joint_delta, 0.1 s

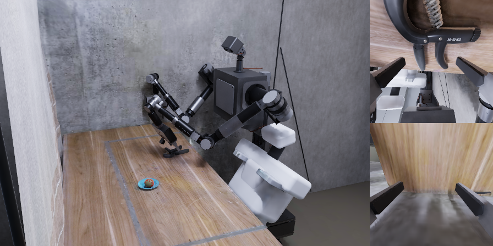R joints 140 -106 -64 -103 132 -138 44, 392 -427 57, -1 0 -100, 100 1 -1, 82. L joints -136 -111 125 -72 -49 132 -78, 426 59 47, -51 -8 -86, 18 -98 -1, 82. Camera 951 1677 809, -32 -88 -34, -94 34 0

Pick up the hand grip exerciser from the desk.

L517526537488482474497499
